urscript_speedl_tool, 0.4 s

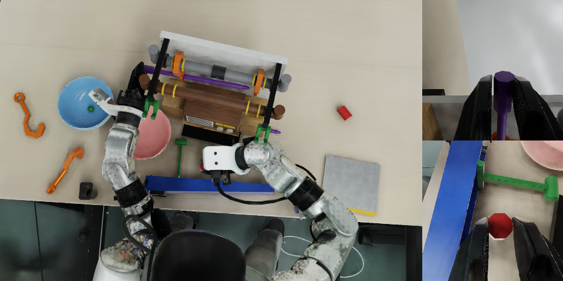R -12 889 176, -73 68 -1, -8 -7 99, 20. L -150 777 366, 19 -1 98, 0 -100 -1, 17. Camera 940, 0 97 26, 100 0 0

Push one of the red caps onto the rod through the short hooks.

speedl(in_tool([-0.014, -0.004, -0.033, -0.39, 0.08, 0.07]), a=5) # right
rq_move(228) # right
speedl(in_tool([0.000, 0.000, 0.000, 0.00, 0.00, 0.00]), a=5) # left
rq_move(251) # left
